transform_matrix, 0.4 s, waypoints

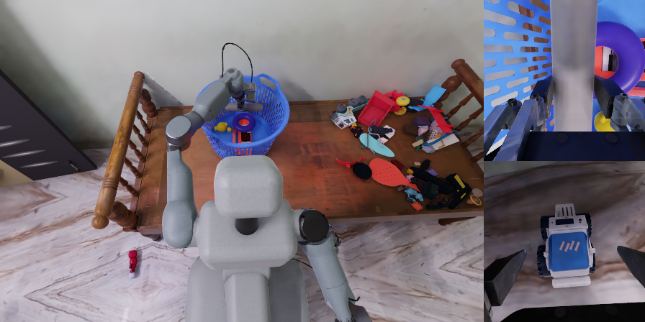R 108 -481 -231, 78 -33 -54, -38 -92 1, 101. L 727 -34 154, 34 -18 -92, -93 6 -35, 42. Camera -196 26 1117, 51 -3 -86, -6 -100 0
right matrix: 0.497 -0.383 0.779 0.108 -0.201 -0.924 -0.326 -0.481 0.844 0.005 -0.536 -0.231; gripper: 0.101
left matrix: -0.117 -0.934 0.337 0.727 -0.983 0.059 -0.176 -0.034 0.145 -0.351 -0.925 0.154; gripper: 0.042

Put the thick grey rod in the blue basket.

right matrix: 0.511 -0.356 0.782 0.142 -0.195 -0.934 -0.298 -0.493 0.837 -0.001 -0.547 -0.256
left matrix: -0.126 -0.931 0.342 0.732 -0.980 0.064 -0.186 -0.037 0.152 -0.359 -0.921 0.115; gripper: 0.000
